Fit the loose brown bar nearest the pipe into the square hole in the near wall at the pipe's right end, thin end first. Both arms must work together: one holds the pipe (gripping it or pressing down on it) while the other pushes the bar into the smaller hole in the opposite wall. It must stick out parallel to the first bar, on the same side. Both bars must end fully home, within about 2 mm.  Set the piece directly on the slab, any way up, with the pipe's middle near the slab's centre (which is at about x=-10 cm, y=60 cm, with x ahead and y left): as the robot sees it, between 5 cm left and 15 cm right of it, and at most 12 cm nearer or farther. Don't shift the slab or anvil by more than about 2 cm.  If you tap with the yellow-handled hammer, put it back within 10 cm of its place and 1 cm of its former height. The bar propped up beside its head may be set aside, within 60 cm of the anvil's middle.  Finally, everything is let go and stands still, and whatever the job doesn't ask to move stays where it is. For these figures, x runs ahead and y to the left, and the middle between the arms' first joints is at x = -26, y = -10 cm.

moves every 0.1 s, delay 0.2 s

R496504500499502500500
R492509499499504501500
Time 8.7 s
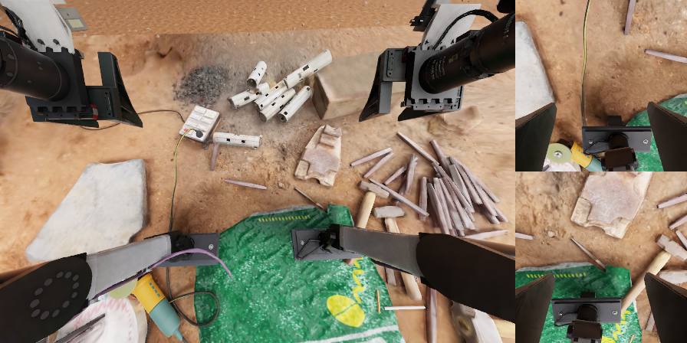C570 R571567307499588547600499503087 L428565300497587549600501504087

R484518499498509502500
R479522497498515502500
R471528494497522503495
R467534493497527504495
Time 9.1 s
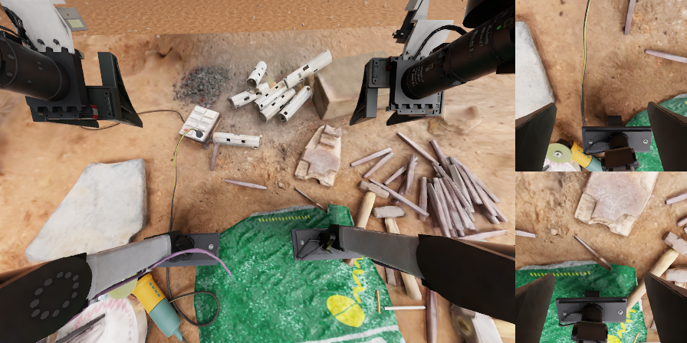C570 R566574308499591542600501500087 L428565300497587549600501504087

R460544493496534505494
R456550493495539505500
R453553494494543505495
R452555496495545505500
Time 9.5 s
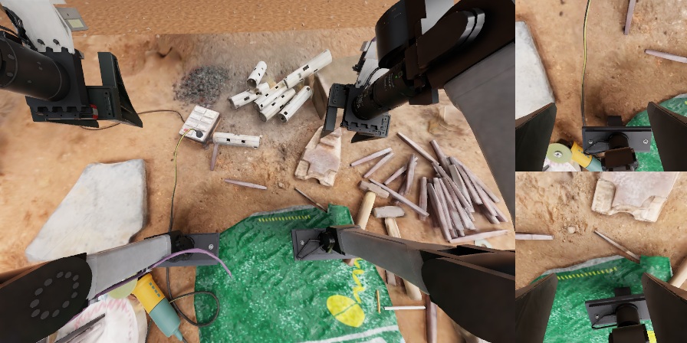C570 R551590305505594533598503478080 L428565300497587549600501504087

R451560499494546505494
R450563499493546505500
R450561499494546505495
R449560499494544505500
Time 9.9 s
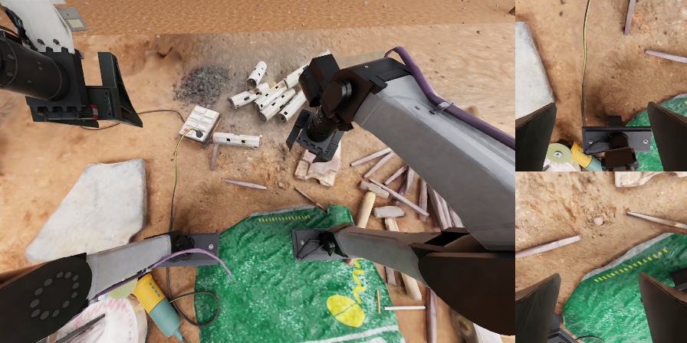C570 R536607302510597522585503448074 L428565300497587549600501504087

R451559498495540505500
R452558497495536505500
R456555495495530504500
R458553495496526504500
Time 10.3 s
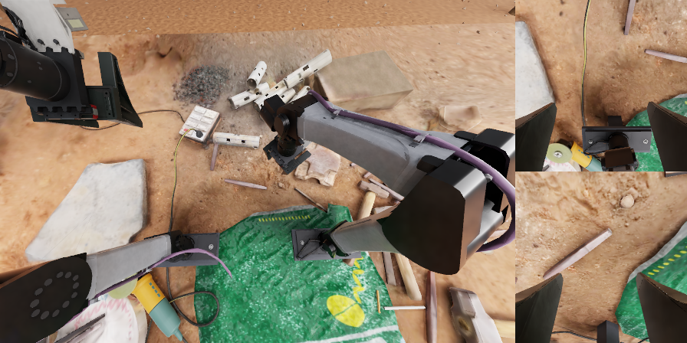C570 R519628301513599510561501421071 L428565300497587549600501504087

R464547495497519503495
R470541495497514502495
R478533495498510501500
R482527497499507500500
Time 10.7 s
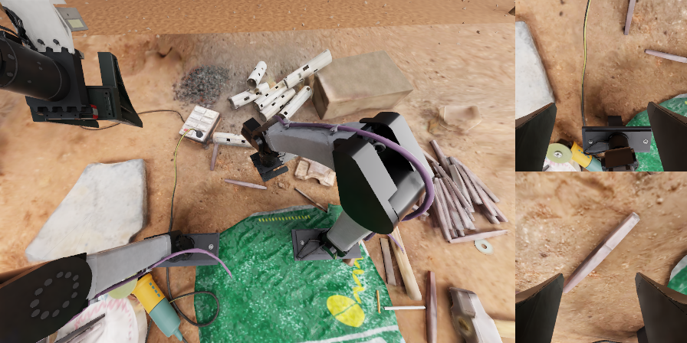C570 R504647299511599504542499409067 L428565300497587549600501504087

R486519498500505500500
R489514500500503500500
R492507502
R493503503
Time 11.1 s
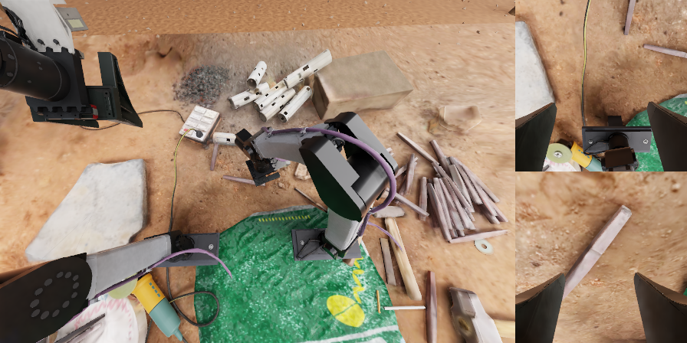C570 R500655298512599501538497408067 L428565300497587549600501504087

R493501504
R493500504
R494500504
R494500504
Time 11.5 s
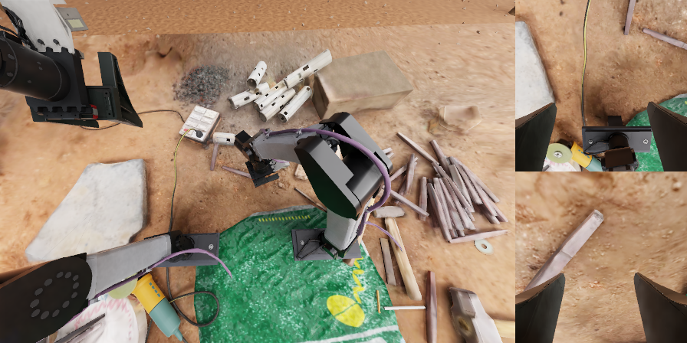C570 R500655297512599501538496407067 L428565300497587549600501504087

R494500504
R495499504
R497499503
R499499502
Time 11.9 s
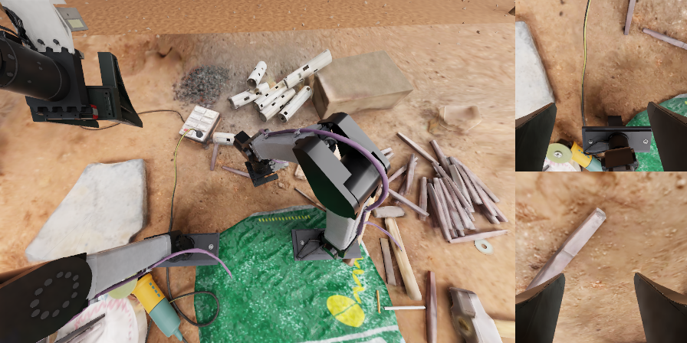C570 R499656298511599501537497407067 L428565300497587549600501504087

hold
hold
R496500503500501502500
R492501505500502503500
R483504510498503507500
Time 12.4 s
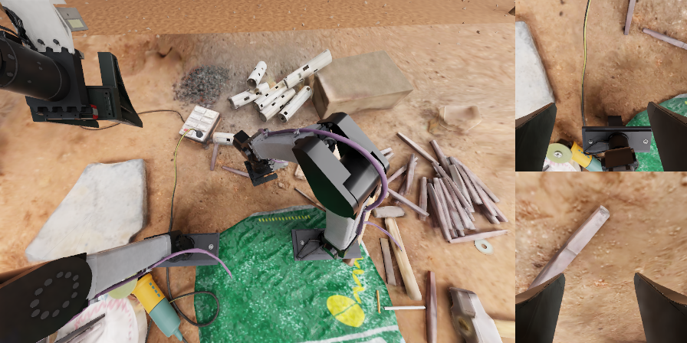C570 R499656298511599502537498407067 L428565300497587549600501504087

R477506514496505510500
R471508517494506513500
R469508518493507515500
R474510518494507514500
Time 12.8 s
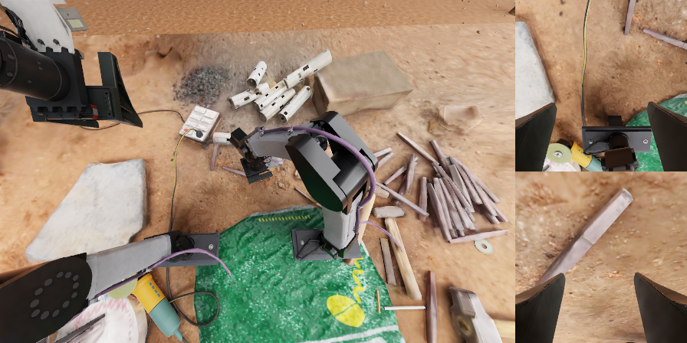C570 R492657302503600501535500406067 L428565300497587549600501504087

R480512514494506512500
R489516508495505508500
R496519504496504505500
R501520502497503502500
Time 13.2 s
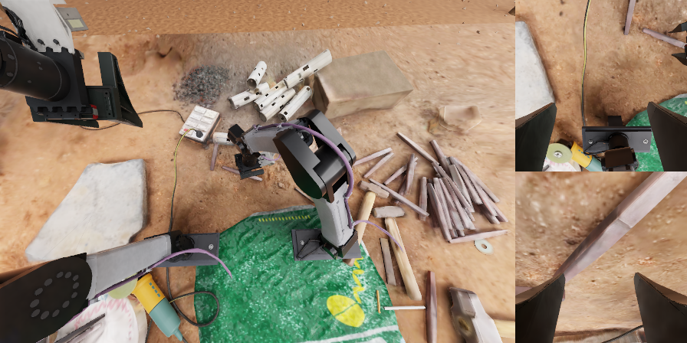C570 R481662307488599497530500404067 L428565300497587549600501504087

R504519501497502501500
R506516501
R506512501
R506507502499502500460
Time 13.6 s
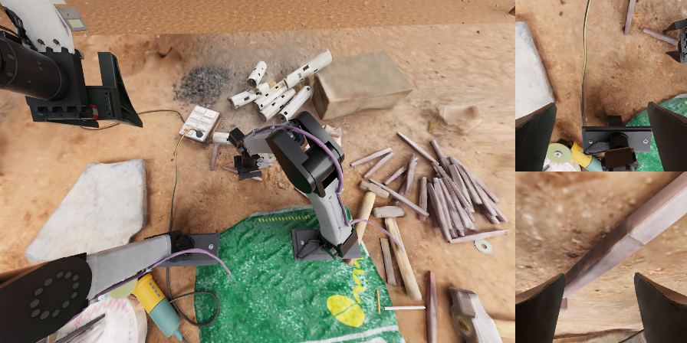C570 R480667307486599495529500404067 L428565300497587549600501504087

R506504502499501500460
R507503500498501499460
R509504498498501499470
R509504499499500498477
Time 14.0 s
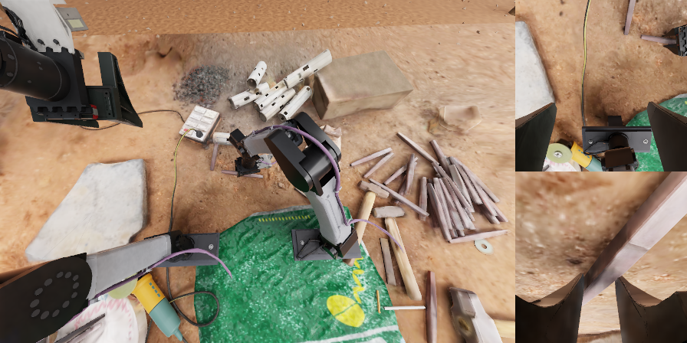C570 R480669308485599496527500404026 L428565300497587549600501504087

R509504500499501498483
R509505500499501498483
R509504500499500498483
R509504499
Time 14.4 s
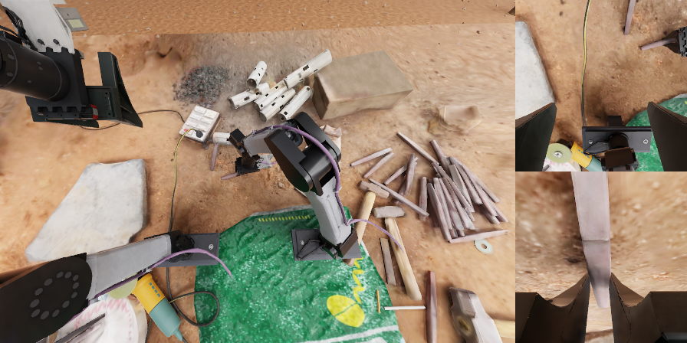C570 R479669308485599495528499404018 L428565300497587549600501504087

R508504499
R508504499
R507504499
R507504500
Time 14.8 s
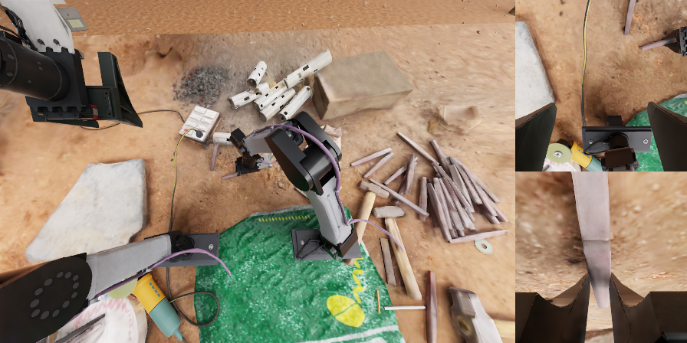C570 R480668308484599494528499404018 L428565300497587549600501504087

R507504500
R506504500
R506504500
R505504500
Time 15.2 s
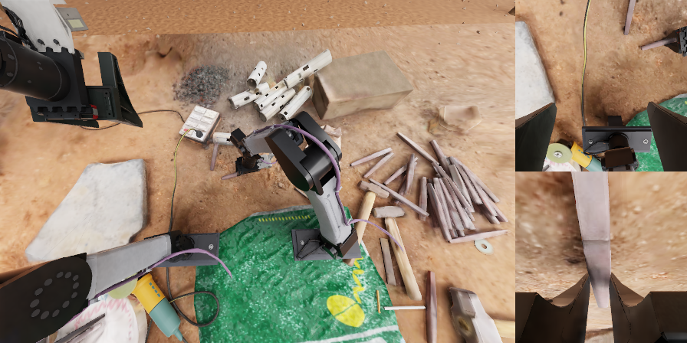C570 R480668308484598494528499404018 L428565300497587549600501504087

R506504500
R506504500
R506504500
R506501499500499498490 L502501502500502500500
R506497499501497498490 L504503504500504500500
R508493497501489498490 L507507508501509500500
R511488494501482497490 L510510512502514500500
R514487490502471498490 L518514517502521500500
R513487488503461499490 L523515519503527500500
R511487487504454501490 L527517522503531500500
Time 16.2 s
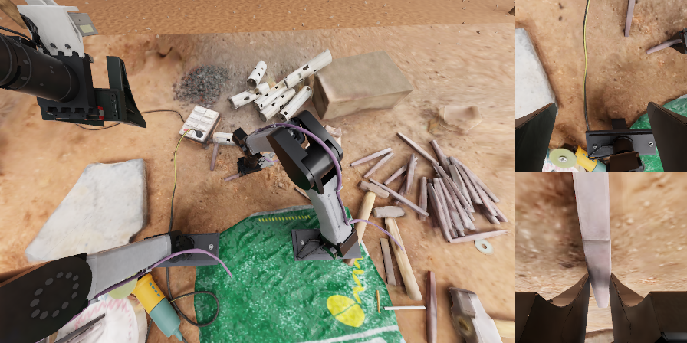C570 R485668306488599491539496408018 L429569303501587550600502495087

R511487486504450502490 L528519523503533500500
R509487486504448504490 L529520524503534500500
R509487486503448504490 L529521524503535499500
R509487485503448504490 L529520524504535499500
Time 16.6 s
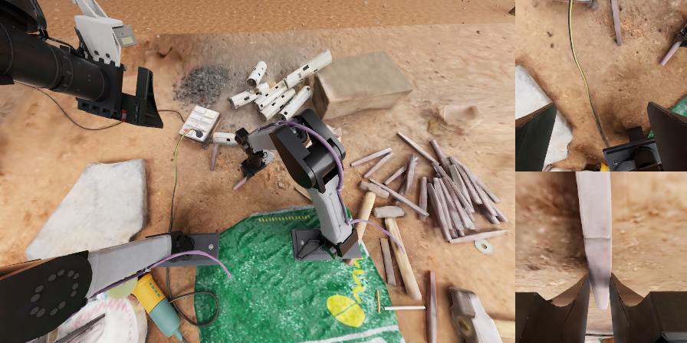C570 R492668302495599487574495433018 L436575311515586550594504466087

R508487485502449504490 L530520524504535499500
R504491486502455505490 L531519524505535499500
R503495488502461504490 L531519524505536499500
R499497490502472503490 L531519524505536499500
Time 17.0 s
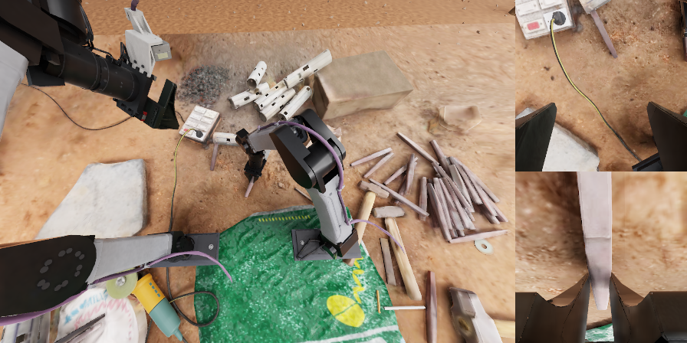C570 R498668299500599486596497472018 L443582319530585544578505438087

R496500492501480502490 L531518525506536499500
R495500492501486501519 L530514527508536498500
R494499492501490501519 L530509529509535498500
R494499493503492500516 L531507528509536498500
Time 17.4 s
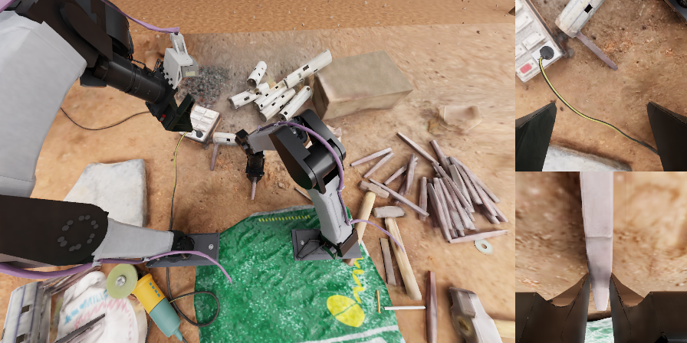C570 R499668298500599487599499490019 L450591325542585531554504416087

R488497494505494502500 L532509527509536497500
R487495496512495502500 L531512528509535497500
R487492497518496502500 L531513528509533497500
R487491497525497501500 L534520528507529497500
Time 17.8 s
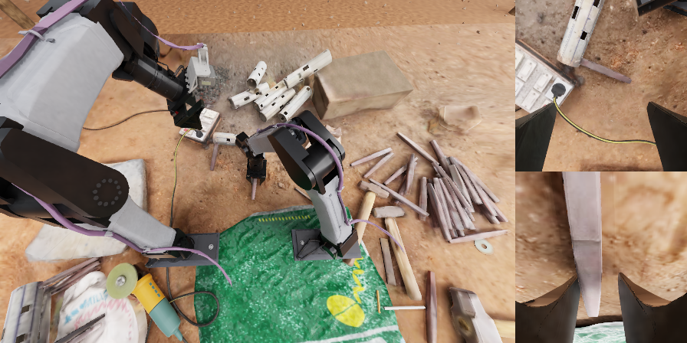C570 R501670297503599490600496494035 L456597332550584520527506404087

R488492498530498500500 L536525527505525496500
R488492498533499500500 L538535524501519496500
R489493498535501500500 L539542523499514496500
R489493499537502500500 L539548521497509497500
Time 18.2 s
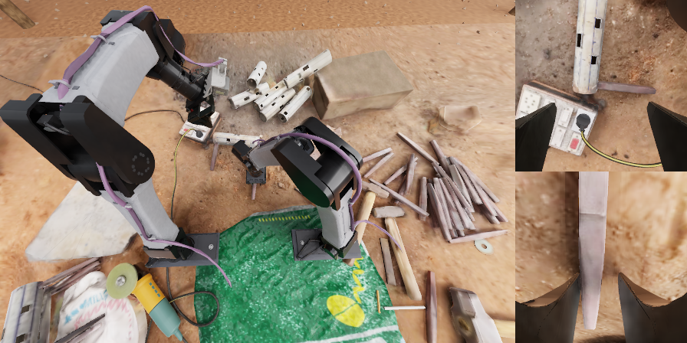C570 R501669296503598522600497499035 L466608341555584506498508400087

R490494500537502501500 L539551522496505497500
R490494501537503501500 L536550518495502497500
R492494499536503502500 L533549515493500497500
R495495498536503501500 L529543511493499497500
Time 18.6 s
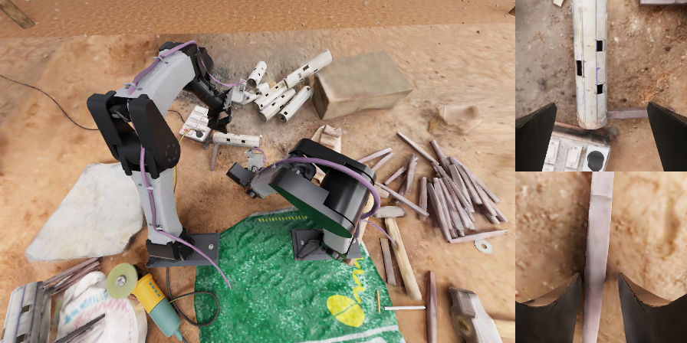C570 R500668297503583556600497500036 L475625347554584497490503401087

R498495497536502499500 L526540510494499497500
R499495496535502498500 L522531508495499497500
R500496495533502497500 L520525507497499497500
R501496494525501496500 L517516505498499496500
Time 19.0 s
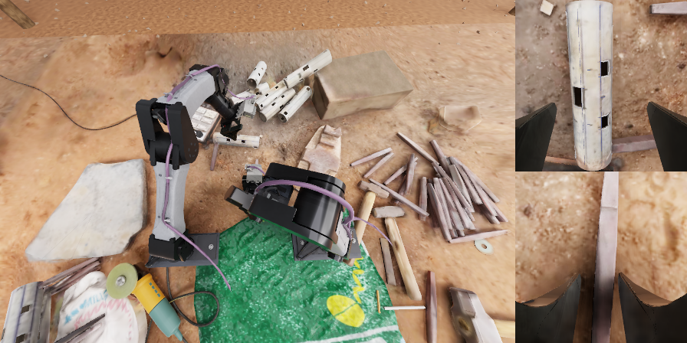C570 R498667298501548587600501498036 L481644350553584489490494401087

R501497494518500494500 L515510504499500496500
R500498494509498494500 L513503504500500496500
R496498494504497495500 L512499504500500496500
R491498494501496498500 L511498503500500496500
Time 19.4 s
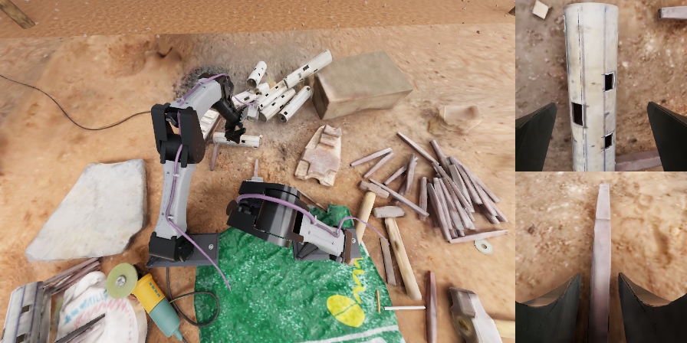C570 R499666298505527596600501495036 L483649350553584487490491401087

R487497494500496501500 L511498503500500496500
R487497494500496502500 L511499501500500496500
R487497494500496502500 L511499501500500496500
R488498495500497502500 L509499499
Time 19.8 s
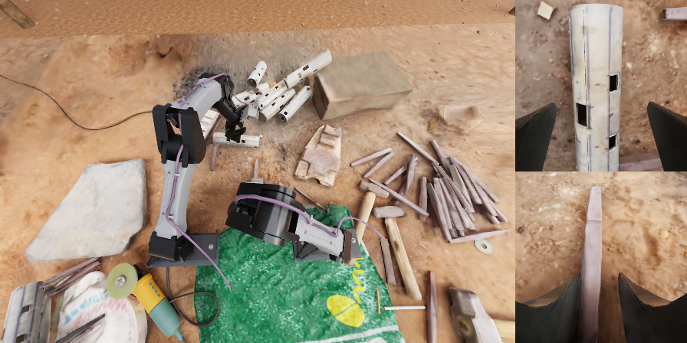C570 R501666298506525597600497494036 L483649351554584488490493401087

R490498498500498502500 L506500500
R492498500 L503500501
R493498501
R493498501
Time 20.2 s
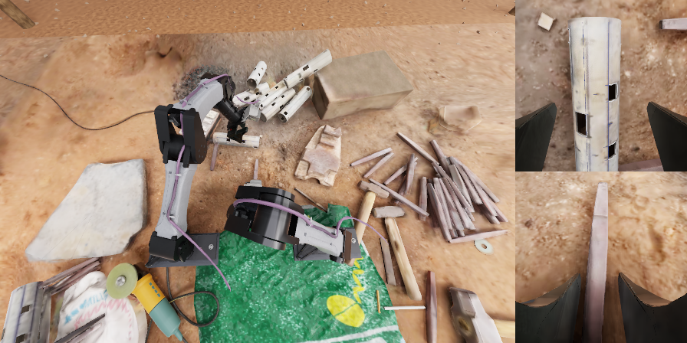C570 R500666296504525597600496497036 L486649351556582487490492401087

R494498500
R496498500
R497498500
R497498501
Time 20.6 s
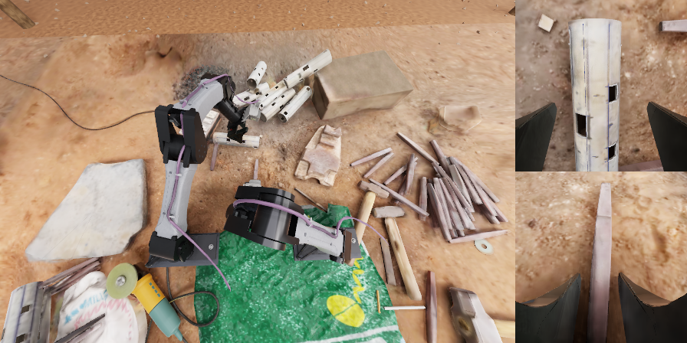C570 R499666296504525597600497497036 L486649351556582487490492401087

R498498501
R498498501
R498498500
R498498500
R498498500
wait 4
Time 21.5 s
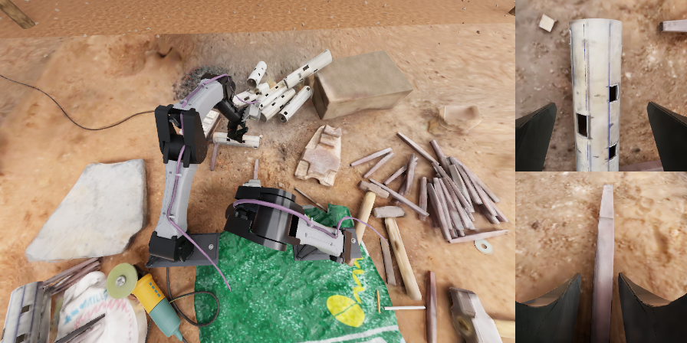C570 R498666297503525597600498497036 L486649351556582488490492401087

R501502502500502500500 L500502500
R503503504500504500500 L501504501
R503505505499505501500 L504509499
R504507505498505501500 L507514499498501501500
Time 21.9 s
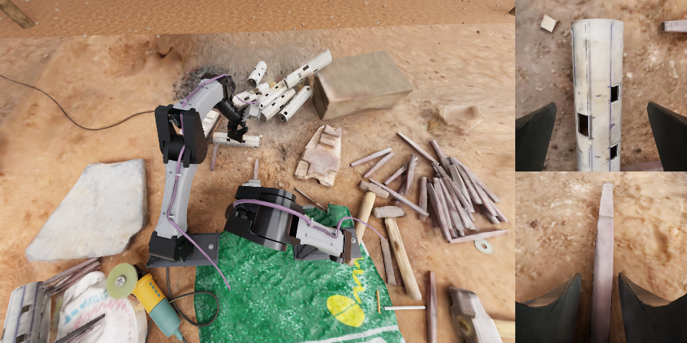C570 R498667296504526597600496497036 L486649352556582489490493401087

R503509503498503502464 L509520496497501501500
R504511502497501501464 L510524495496501501500
R503511501496500501483 L508522493496500501500
R503511501496500500483 L507520496497500501500
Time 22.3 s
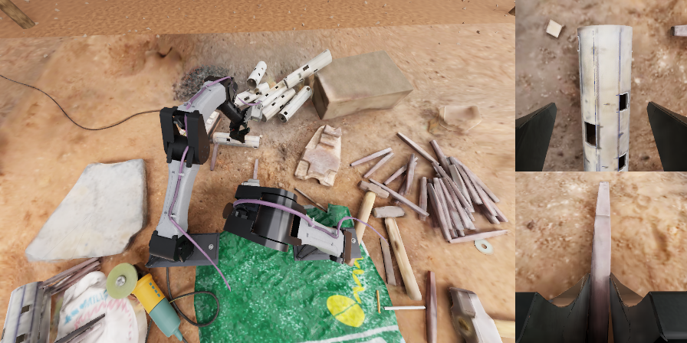C570 R498667297507526596600496493017 L488652353556582489489494401087

R503511501496500500483 L505518496
R503511501496500500490 L504519495497500501500
R503509502497500500490 L504519496497500501500
R503507503498500500490 L504518496497500501500
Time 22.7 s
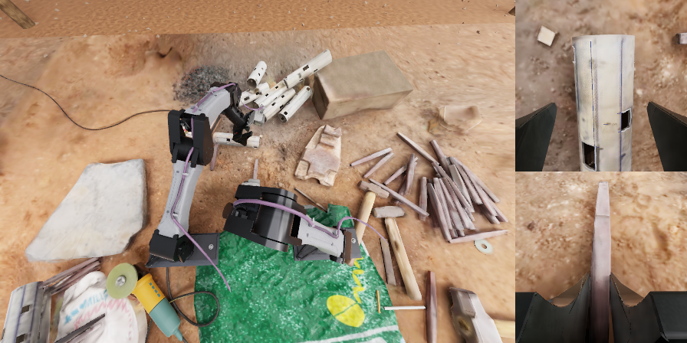C570 R498667297508526596600497493018 L491657352556582487488492401087

R503502503499501501490 L503514496
R503498503500502501490 L503510496
R503491499499500501490 L502506497499499501460
R502483495499498501490 L500505496498499501460
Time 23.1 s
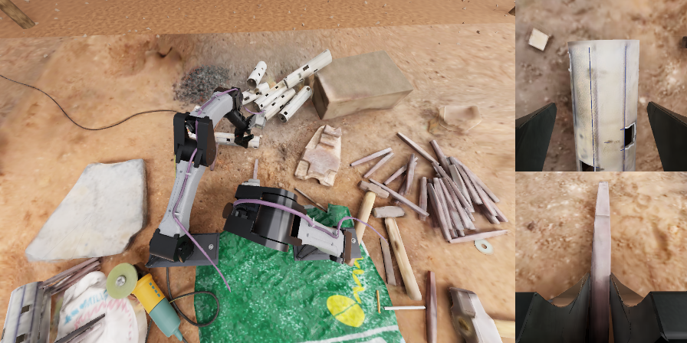C570 R498667297508526596600497493018 L492662352556582486488491401087

R503472487498494501490 L499505494497500501460
R505462483499492501490 L500505497499501501460
R504455477499488501490 L500505497499501501460
R505453474498486500490 L500505497499500501460
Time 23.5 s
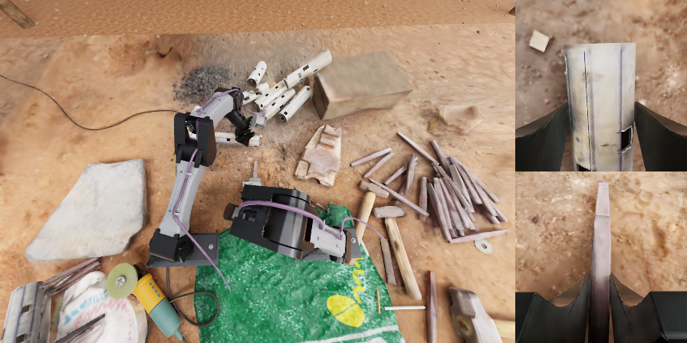C570 R498662293500533594600499501018 L492662352556582486489490401060

R508459476498486498490 L500505498
R508464480498488498490 L499505497
R507474487500491498490 L499504498
R507480492501494498490 L500504497
